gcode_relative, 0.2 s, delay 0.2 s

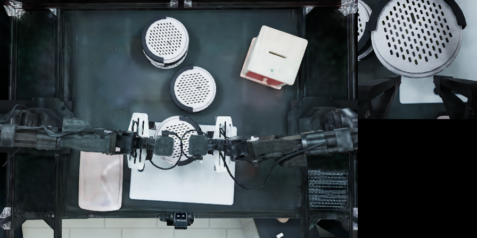R -42 -83 113, 2 39 -92, -100 3 -1, 6. L -37 84 117, -3 -38 -93, -100 9 0, 51. Camera 2 -5 867, 3 1 -100, 0 -100 -1

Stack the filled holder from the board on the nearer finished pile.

T1 G91 G1 X25.8 Y-7.5 Z9.9 A0.2 B0.2 C0.5 S4.6
T2 G91 G1 X24.5 Y-6.7 Z10.2 A-0.1 B-0.2 C0.8 S50.1
